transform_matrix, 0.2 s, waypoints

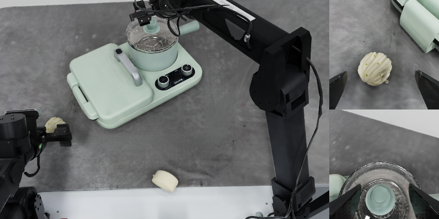R 508 -1 222, 68 30 -67, 40 -92 0, 57. L 237 292 64, 76 -4 -65, -2 -100 4, 83. Camera -158 -13 752, 54 -1 -84, -4 -100 -1
right matrix: 0.616 0.396 0.681 0.508 0.264 -0.918 0.296 -0.001 0.742 -0.002 -0.670 0.222; gripper: 0.057
left matrix: 0.649 -0.023 0.761 0.237 0.015 -0.999 -0.043 0.292 0.761 0.039 -0.648 0.064; gripper: 0.083

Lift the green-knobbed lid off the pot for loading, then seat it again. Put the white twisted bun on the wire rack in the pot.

right matrix: 0.634 0.404 0.659 0.511 0.274 -0.915 0.297 0.007 0.723 -0.007 -0.691 0.214; gripper: 0.056
left matrix: 0.682 -0.006 0.731 0.238 0.012 -1.000 -0.019 0.296 0.731 0.022 -0.682 0.062; gripper: 0.082
